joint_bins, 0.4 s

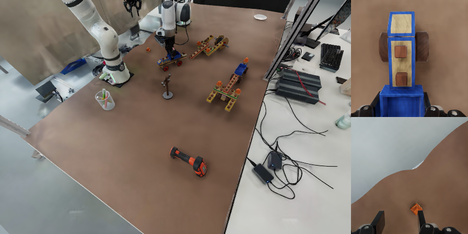R joints 70 -18 33 -136 12 121 -50, -128 -90 269, -1 0 -100, 55 84 0, 48. L joints -66 61 -10 -52 10 111 46, 265 -209 87, -1 2 -100, -87 50 2, 53. Camera 821 -1087 765, -29 48 -83, 87 49 -2

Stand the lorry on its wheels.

122 135 131 125 124 132 144 154 128 126 128 127 128 124 129 35
